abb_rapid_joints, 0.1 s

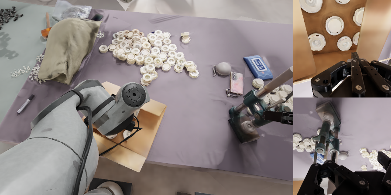R joints -5 -63 -7 -161 -3 125 -7, 341 -316 384, 44 -1 -90, 2 100 0, 87. L joints 7 -20 -13 -163 36 155 -22, 415 240 176, 30 29 -91, 19 91 36, 0. Camera 127 85 848, 45 5 -89, 12 -99 0
T_ROB_R: MoveAbsJ [-5.0,-62.6,-7.2,-161.4,-3.2,124.7,-6.6], vmax, fine, tool0;
T_ROB_R: g_MoveTo 87.1;
T_ROB_L: MoveAbsJ [6.8,-20.3,-13.3,-163.0,35.6,154.7,-22.1], vmax, fine, tool0;
T_ROB_L: g_MoveTo 0.0;

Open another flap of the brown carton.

T_ROB_L: MoveAbsJ [4.7,-16.4,-12.8,-154.7,31.7,149.3,-18.8], vmax, fine, tool0;
